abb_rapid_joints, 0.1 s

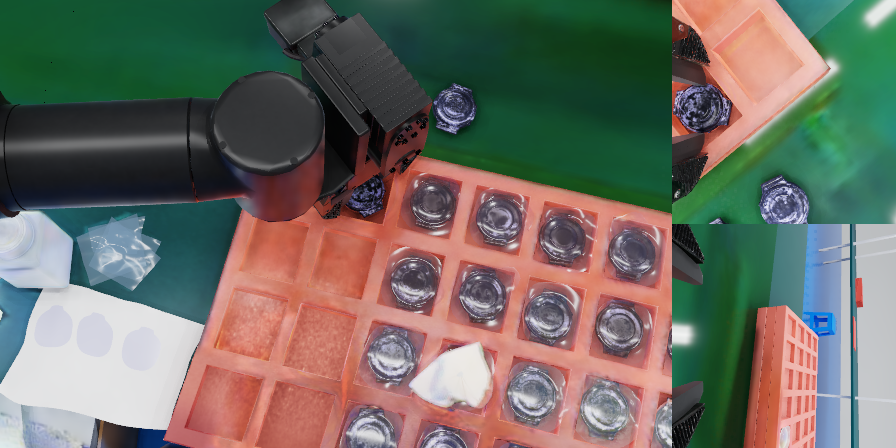R joints 1 -15 -32 -147 -15 71 35, 477 -324 156, 92 28 -29, 28 -96 -3, 82. L joints -84 30 -88 -103 170 -33 88, 448 47 30, -2 -1 -100, 75 -66 -1, 44. Camera 205 19 813, 24 6 -97, 23 -97 0
T_ROB_R: MoveAbsJ [1.4,-14.7,-31.8,-147.0,-15.4,71.4,35.2], vmax, fine, tool0;
T_ROB_R: g_MoveTo 82.4;
T_ROB_L: MoveAbsJ [-83.7,29.7,-88.4,-103.5,170.3,-32.8,87.8], vmax, fine, tool0;
T_ROB_L: g_MoveTo 43.8;

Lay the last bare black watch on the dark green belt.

T_ROB_L: MoveAbsJ [-84.1,29.8,-88.1,-104.0,170.6,-33.0,88.0], vmax, fine, tool0;
T_ROB_L: g_MoveTo 41.9;
